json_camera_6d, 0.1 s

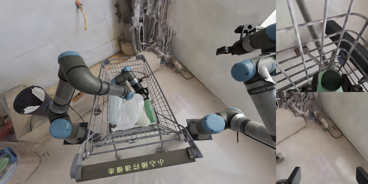R 519 -231 752, 2 -6 100, 100 0 -2, 87. L 69 61 1085, 55 77 32, 82 -42 -39, 40. Camera 1429, -2 -44 -90
{"right": {"position": [0.519, -0.231, 0.752], "rotation": [-0.006, -0.998, -0.058, 1.000, -0.005, -0.018], "gripper": 0.087}, "left": {"position": [0.069, 0.061, 1.085], "rotation": [0.167, -0.478, 0.863, 0.818, -0.421, -0.392], "gripper": 0.040}}

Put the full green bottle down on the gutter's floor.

{"right": {"position": [0.519, -0.231, 0.752], "rotation": [-0.006, -0.998, -0.058, 1.000, -0.005, -0.018], "gripper": 0.087}, "left": {"position": [0.064, 0.051, 1.089], "rotation": [0.139, -0.503, 0.853, 0.828, -0.414, -0.379], "gripper": 0.000}}
